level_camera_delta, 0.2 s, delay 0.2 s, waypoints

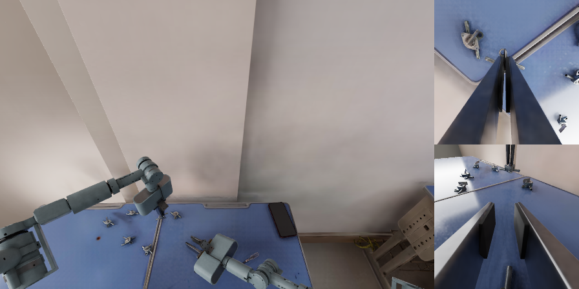R -108 838 363, -75 38 54, 58 0 81, 23. L -251 811 479, -1 100 0, -62 -1 -79, 2. Base. Camera 872, 0 66 75, 100 1 0

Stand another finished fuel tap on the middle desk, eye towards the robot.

R500500500499502500499 L572501516500587499498
